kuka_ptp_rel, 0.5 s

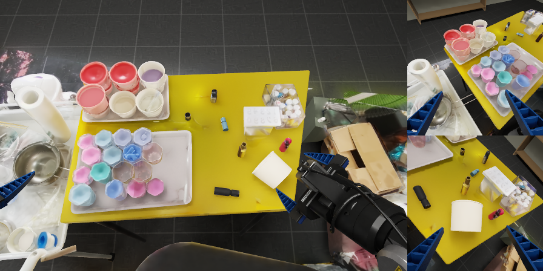R joints -5 -43 -10 -142 118 -80 60, 362 -169 103, 54 49 -68, 82 -48 31, 101. L joints 35 41 70 -128 -73 -80 -57, 245 417 187, 75 -31 -58, -37 -93 1, 101. Camera 137 0 716, 42 8 -91, 19 -98 0

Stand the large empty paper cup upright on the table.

R: PTP_REL {A1 0.11, A2 -3.11, A3 2.66, A4 0.75, A5 -0.12, A6 2.55, A7 0.48}
